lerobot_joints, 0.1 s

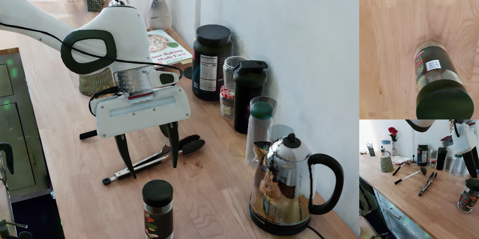R joints -22 -7 -15 -121 -34 129 -59, 422 -422 214, -1 -50 -87, 100 -6 3, 86. Camera 154 -1156 893, 33 74 -58, 91 -41 0
{"j1.pos": -21.9, "j2.pos": -7.4, "j3.pos": -15.0, "j4.pos": -121.4, "j5.pos": -33.9, "j6.pos": 129.0, "j7.pos": -59.1, "grip.pos": 99}

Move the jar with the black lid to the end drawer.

{"j1.pos": -21.3, "j2.pos": -7.6, "j3.pos": -14.7, "j4.pos": -120.6, "j5.pos": -31.5, "j6.pos": 126.3, "j7.pos": -61.2, "grip.pos": 100}
